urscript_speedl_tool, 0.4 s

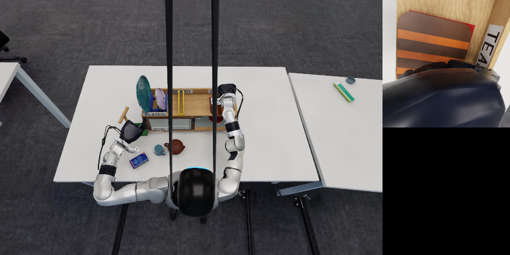R 180 832 601, 2 99 15, -23 -14 96, 0, tips -18 77 115, -17 93 116, -53 46 56. L -248 853 422, -10 85 52, 77 -26 58, 39, tips 10 60 125, 14 114 123, 51 52 62. Camera 1049, 2 89 46, 100 -2 0

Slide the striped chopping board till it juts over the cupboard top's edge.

speedl(in_tool([0.004, -0.007, 0.050, 0.00, 0.00, 0.00]), a=5) # right
rq_move(255) # right
set_thumb([0.000, 0.000, 0.000]) # right
set_index([0.000, 0.000, 0.000]) # right
set_middle([0.000, 0.000, 0.000]) # right
speedl(in_tool([0.000, 0.000, 0.000, 0.00, 0.00, 0.00]), a=5) # left
rq_move(130) # left
set_thumb([0.000, 0.000, 0.000]) # left
set_index([0.000, 0.000, 0.000]) # left
set_middle([0.000, 0.000, 0.000]) # left
